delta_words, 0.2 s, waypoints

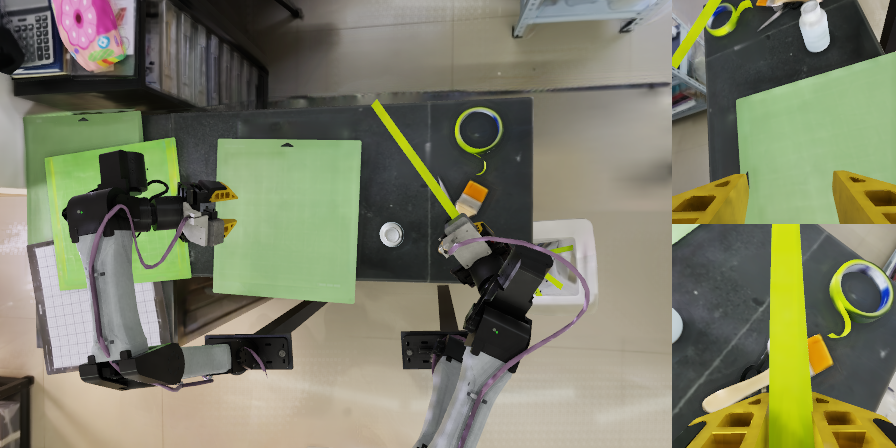R 63 904 -33, -26 75 61, 78 -21 59, 15. L -359 813 10, 72 69 6, -16 26 -95, 42. Camera 1055, -20 98 -2, 98 20 0

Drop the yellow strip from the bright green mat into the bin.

R right 36 up 1 near 2 tipaway 2 cw 10 close 5 L left 2 up 2 near 4 tipnear 1
